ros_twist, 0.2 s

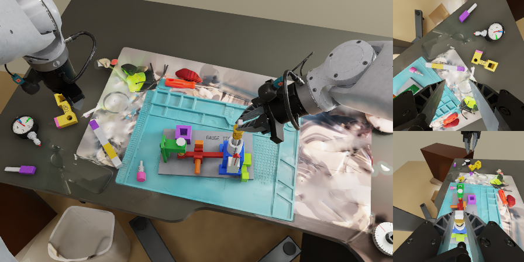R 428 -2 203, -10 71 -70, 99 10 -4, 15. L 455 393 169, -1 0 -100, 62 78 -1, 46. Camera 83 40 790, 47 7 -88, 16 -99 0

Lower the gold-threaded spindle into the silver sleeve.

right_twist: {linear: {x: 0.000, y: 0.000, z: -0.012}, angular: {x: 0.00, y: 0.00, z: 0.00}}
right_gripper: {position: 0.000}
left_twist: {linear: {x: 0.000, y: 0.000, z: 0.000}, angular: {x: 0.00, y: 0.00, z: 0.00}}
left_gripper: {position: 0.046}
